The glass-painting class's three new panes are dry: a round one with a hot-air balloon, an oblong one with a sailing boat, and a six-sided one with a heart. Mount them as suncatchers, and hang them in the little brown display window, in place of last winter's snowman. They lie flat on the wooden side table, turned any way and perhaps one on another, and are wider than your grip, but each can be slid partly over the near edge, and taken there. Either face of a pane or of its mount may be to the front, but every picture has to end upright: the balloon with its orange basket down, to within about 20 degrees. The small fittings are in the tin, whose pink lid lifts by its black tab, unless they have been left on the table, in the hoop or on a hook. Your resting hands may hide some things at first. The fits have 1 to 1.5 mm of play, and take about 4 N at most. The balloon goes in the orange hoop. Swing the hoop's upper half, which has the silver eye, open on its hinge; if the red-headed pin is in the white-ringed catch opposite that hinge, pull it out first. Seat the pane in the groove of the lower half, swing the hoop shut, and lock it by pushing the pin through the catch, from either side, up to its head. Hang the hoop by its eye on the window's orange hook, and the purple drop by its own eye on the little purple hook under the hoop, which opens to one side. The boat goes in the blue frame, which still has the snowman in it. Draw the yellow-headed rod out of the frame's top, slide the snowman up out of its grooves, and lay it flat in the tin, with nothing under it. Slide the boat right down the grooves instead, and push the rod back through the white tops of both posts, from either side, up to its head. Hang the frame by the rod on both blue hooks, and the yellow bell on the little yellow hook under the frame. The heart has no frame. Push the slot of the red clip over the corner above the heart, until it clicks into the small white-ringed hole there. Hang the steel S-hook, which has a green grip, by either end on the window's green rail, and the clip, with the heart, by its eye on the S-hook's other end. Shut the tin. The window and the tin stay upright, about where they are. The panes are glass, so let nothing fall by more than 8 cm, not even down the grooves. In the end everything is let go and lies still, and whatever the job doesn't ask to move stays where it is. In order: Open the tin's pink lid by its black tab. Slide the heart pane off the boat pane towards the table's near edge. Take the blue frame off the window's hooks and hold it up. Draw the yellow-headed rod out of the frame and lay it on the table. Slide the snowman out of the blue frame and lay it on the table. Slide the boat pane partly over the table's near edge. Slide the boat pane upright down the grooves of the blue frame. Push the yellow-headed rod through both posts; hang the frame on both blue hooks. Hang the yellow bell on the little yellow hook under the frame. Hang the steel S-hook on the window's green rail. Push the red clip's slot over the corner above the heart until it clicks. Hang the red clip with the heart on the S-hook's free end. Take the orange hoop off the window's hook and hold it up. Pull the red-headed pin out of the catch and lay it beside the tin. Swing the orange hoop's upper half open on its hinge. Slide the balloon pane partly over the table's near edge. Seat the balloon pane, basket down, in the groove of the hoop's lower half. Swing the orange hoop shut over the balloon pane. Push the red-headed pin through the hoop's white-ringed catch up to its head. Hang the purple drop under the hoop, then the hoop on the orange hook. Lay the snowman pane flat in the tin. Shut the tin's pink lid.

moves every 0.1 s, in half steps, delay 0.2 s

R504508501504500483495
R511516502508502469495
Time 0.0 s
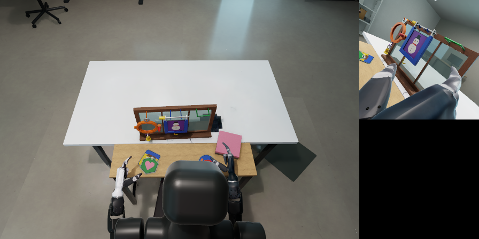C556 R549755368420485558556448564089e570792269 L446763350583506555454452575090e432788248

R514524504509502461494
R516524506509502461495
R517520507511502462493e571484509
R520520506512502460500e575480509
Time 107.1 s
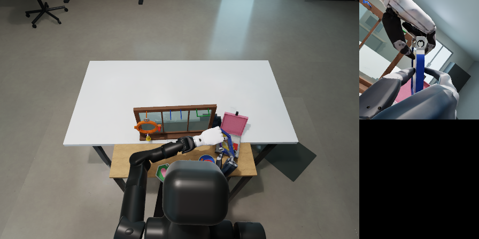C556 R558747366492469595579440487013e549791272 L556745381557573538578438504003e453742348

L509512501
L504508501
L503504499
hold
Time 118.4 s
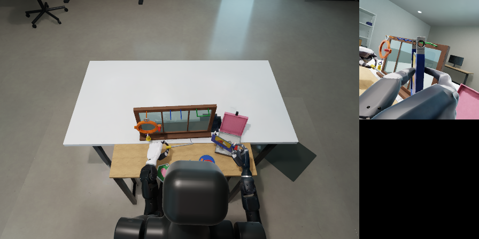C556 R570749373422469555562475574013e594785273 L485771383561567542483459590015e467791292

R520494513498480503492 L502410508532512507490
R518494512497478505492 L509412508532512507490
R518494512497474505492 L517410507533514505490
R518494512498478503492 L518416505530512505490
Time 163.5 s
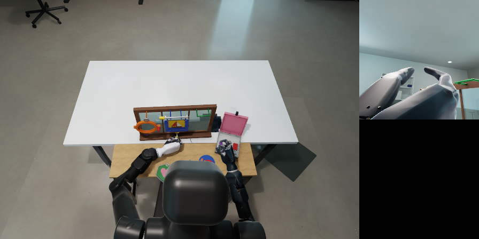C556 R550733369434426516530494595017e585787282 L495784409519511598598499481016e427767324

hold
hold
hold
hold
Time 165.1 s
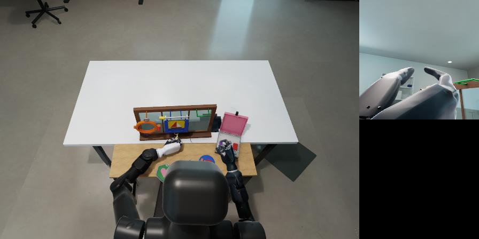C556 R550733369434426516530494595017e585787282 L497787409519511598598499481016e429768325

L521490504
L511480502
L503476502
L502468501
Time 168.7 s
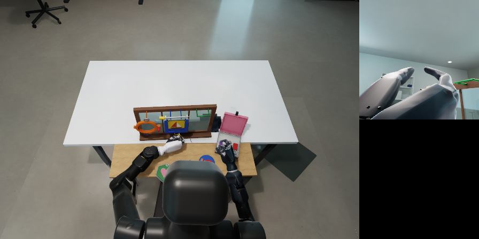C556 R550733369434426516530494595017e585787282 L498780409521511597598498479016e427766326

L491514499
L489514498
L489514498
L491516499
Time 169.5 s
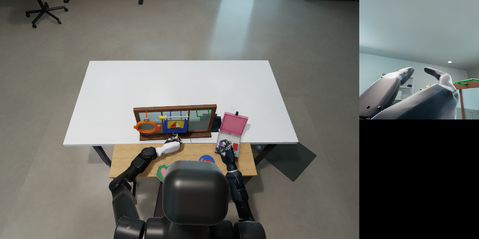C556 R550733369434426516530494595017e585787282 L495783409521511597598498479016e427767325

hold
hold
hold
hold
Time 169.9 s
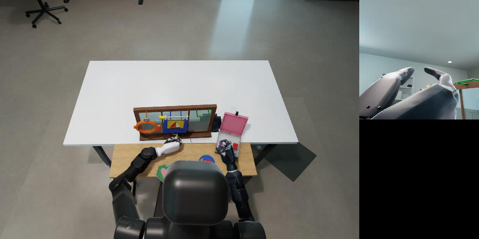C556 R550733369434426516530494595017e585787282 L495784409521511597598499479016e427767325

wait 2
L504500501
L509500501498500499490
L511500502
L511498502497500498490
L511498502
L512496503
L516492506
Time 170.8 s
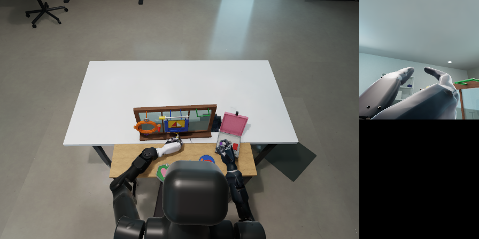C556 R550733369434426516530494595017e585787282 L497785409522512597598499478016e428767325

L518488509
L513480513
L506476516
L498480513
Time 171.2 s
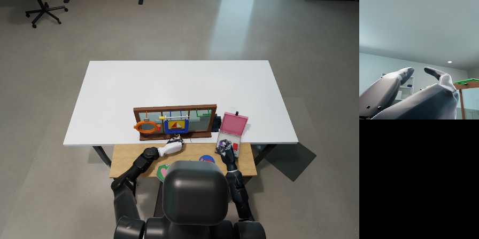C556 R550733369434426516530494595017e585787282 L499784410522513597598498478016e429767326

L493486507
L493492503
L495494504
L498494503
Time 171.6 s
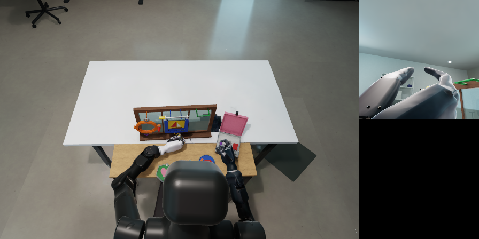C556 R550733369434426516530494595017e585787282 L499782411522513597598499478016e430766327

L501494503
L501494503
L498494503
L501494503
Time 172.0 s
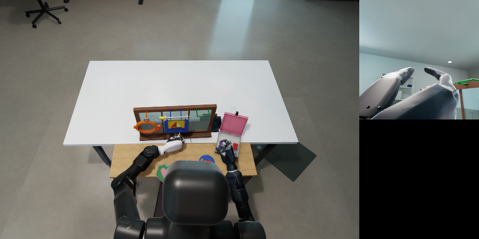C556 R550733369434426516530494595017e585787282 L499782411522513597598498478016e429766327

L501496503
hold
hold
hold
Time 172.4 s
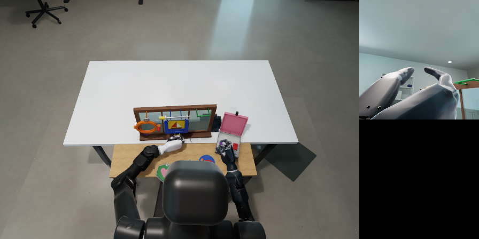C556 R550733369434426516530494595017e585787282 L499781411521513597598498479016e429766327

hold
hold
hold
hold
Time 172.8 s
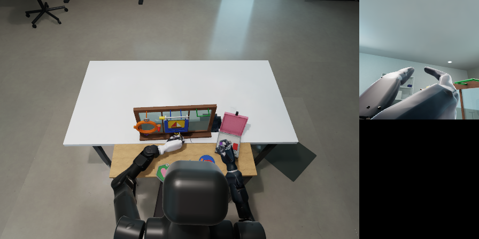C556 R550733369434426516530494595017e585787282 L499781411522513597598498479016e429766327

hold
hold
hold
hold
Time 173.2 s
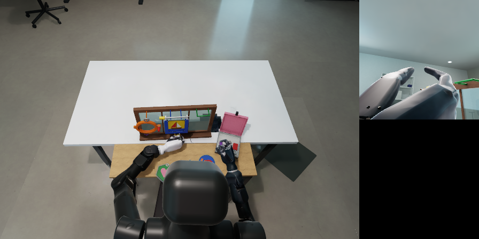C556 R550733369434426516530494595017e585787282 L499781411522513597598498479016e429766327

hold
hold
hold
hold
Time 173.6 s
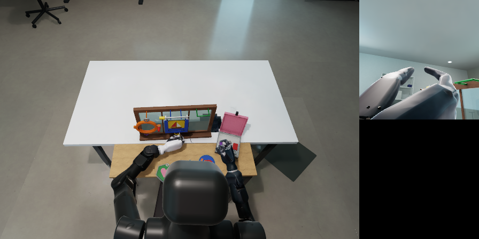C556 R550733369434426516530494595017e585787282 L499781411522513597598498479016e429766327

hold
hold
hold
hold
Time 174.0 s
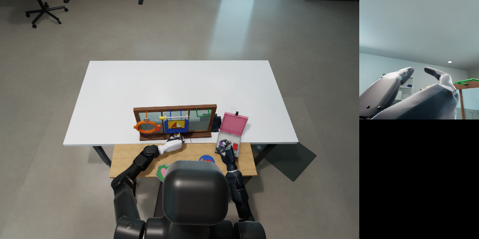C556 R550733369434426516530494595017e585787282 L499781411522513597598498479016e429766327

hold
hold
hold
hold
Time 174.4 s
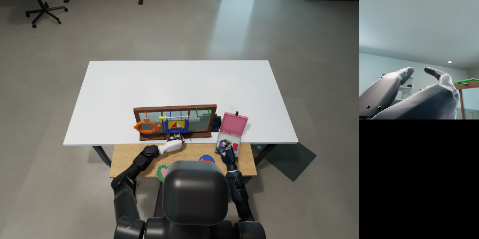C556 R550733369434426516530494595017e585787282 L499781411522513597598498479016e429766327

hold
hold
hold
hold
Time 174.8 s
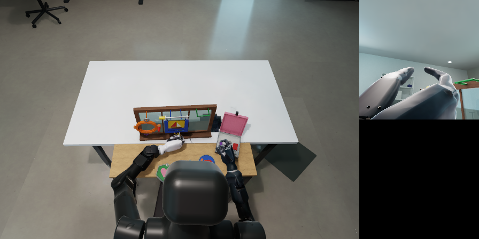C556 R550733369434426516530494595017e585787282 L499781411522513597598498479016e429766327

hold
hold
hold
hold
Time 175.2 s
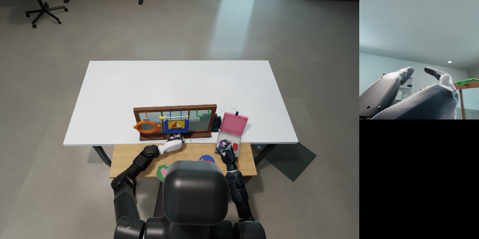C556 R550733369434426516530494595017e585787282 L499781411522513597598498479016e429766327

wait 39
L496500502500502500490
L495502504
L492500504
L492500502
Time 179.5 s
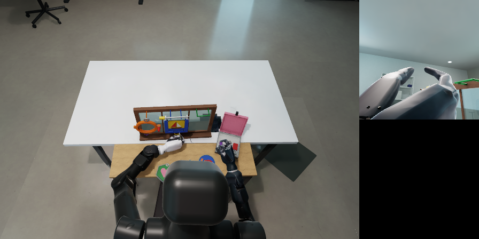C556 R550733369434426516530494595017e585787282 L498782411522513597597498478016e429765328

L490500501
L487504501
L491504499
L496502499
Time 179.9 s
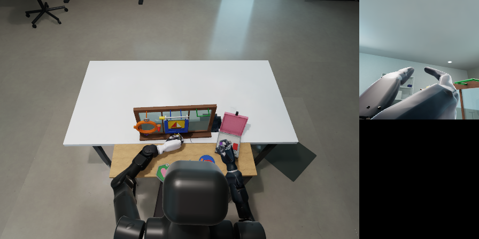C556 R550733369434426516530494595017e585787282 L497782412523513597597498477016e429765328

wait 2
L494502498
L489502498
L489502498
L488506497
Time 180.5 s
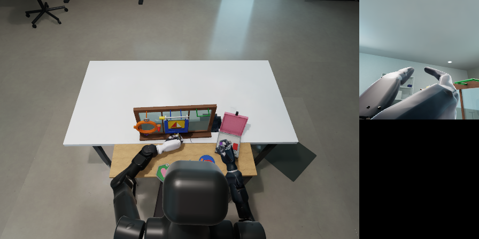C556 R550733369434426516530494595017e585787282 L496782412523512597597498477016e429765328

L489510498
L489510498
L491512499
L494512498
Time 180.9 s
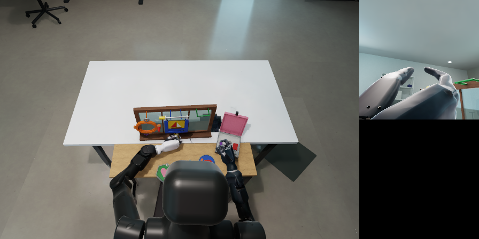C556 R550733369434426516530494595017e585787282 L495783412523512597597498477016e428765327

L497510498e507512493
L499506497e507510493
L502506497
L502506497
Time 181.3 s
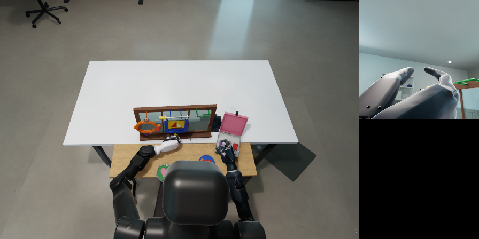C556 R550733369434426516530494595017e585787282 L493783412522511597598498478016e428766327

L501506498
L501506498
L501504498
hold
hold
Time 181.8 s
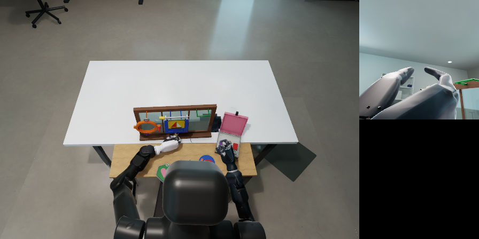C556 R550733369434426516530494595017e585787282 L493784412522512597597498478016e428766326

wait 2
L500500500502500501518
L500500500502500501518
L500498500500500500513
hold
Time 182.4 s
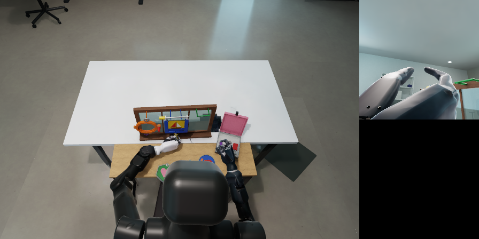C556 R550733369434426516530494595017e585787282 L493784412522512597597499478021e428767326

hold
hold
hold
hold
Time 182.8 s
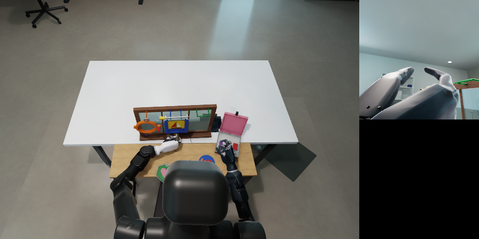C556 R550733369434426516530494595017e587786283 L494784411523512597597499477023e428767326

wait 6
R504510505501498484500 L498500492500500500510
R509522511502496468500 L497498483500500500510
R517530518504496457500 L492498473500500500507
R520526520504496455500 L486502467
R518522519505496456500 L481500449
R517522518505496456500 L479498433
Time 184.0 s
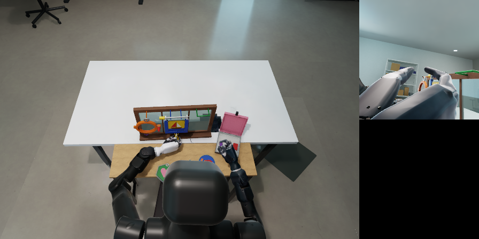C556 R551739371419442512524487596017e594783284 L494782407523511597597498477030e425768323

R513514513503496471500 L482502447
R514512514504496469500 L488508475
R513518516504496462500 L492506494
R517522521505496456500
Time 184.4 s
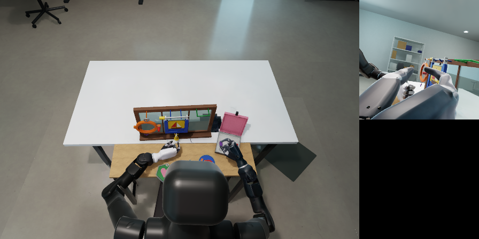C556 R553743373408462508517479596017e604777288 L491782398523512596597498477030e419769317

R520520520505496456500
R520518520505496456500 L496502502
R520516520507496457500 L496502502
R520518520505496456500
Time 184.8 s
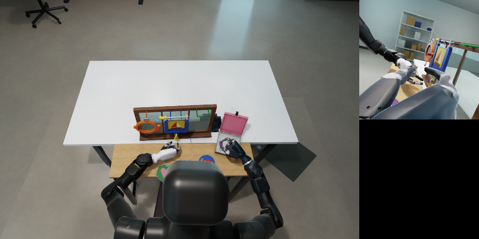C556 R555749376401489505507474596017e611770292 L491782398523512596597498477030e418769316

R519516522507496457500
R521514523507496457500
R519514522507494457500
R520512520507494457500
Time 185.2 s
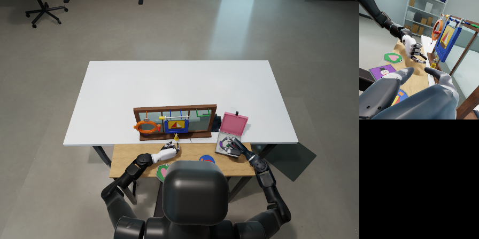C556 R558755379402518501496471596018e617762297 L491782398523512597597498477030e418769316

R519512522507496457500
R521510523507496457500
R519510522506496458500
R518508524508496459500
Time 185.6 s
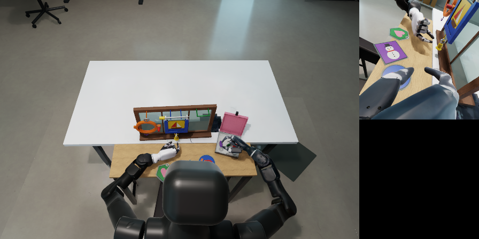C556 R560761382411546498483471594018e621754302 L491782398523512597597498477030e418769316

R518510524509496458500
R516510523506496458500
R516508523506496458500
R515506524508496459500
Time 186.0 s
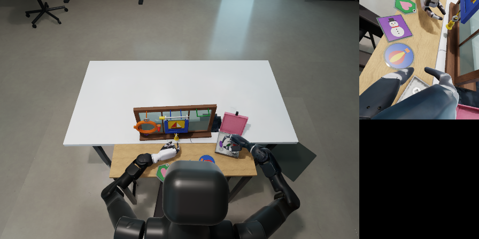C556 R563767385428570497472476593018e622748307 L491782398523512597597498477030e418769316

R512506525508494459500
R511506524508494459500
R509506523508494459500
R509506523509494461500
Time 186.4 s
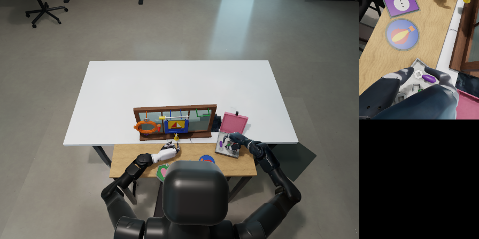C556 R566772388452588496462483591018e622742312 L491782398523512597597498477030e418769316

R506506523508494459500
R504508522507494461505
R499506523508492462505e475490534
R499508523508492462500e472494534
